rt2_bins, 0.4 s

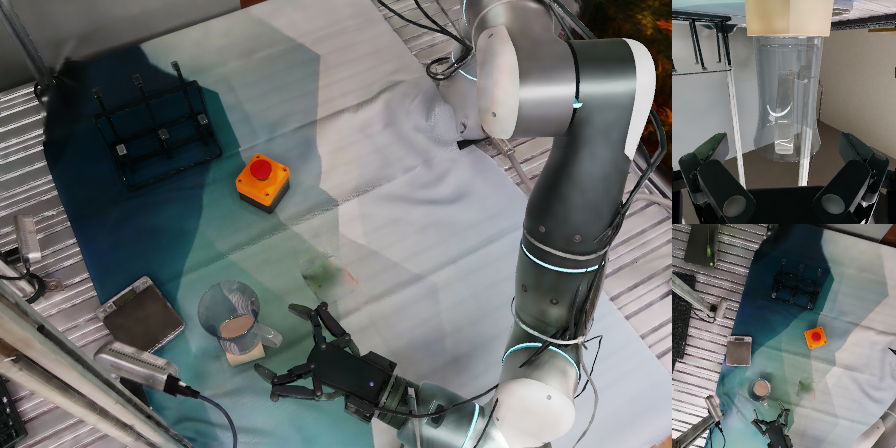R 585 289 144, 57 -82 3, 82 57 -1, 92. Camera 642 560 998, -24 -40 -88, -88 47 3

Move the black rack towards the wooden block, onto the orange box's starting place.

0 115 127 189 144 122 113 0
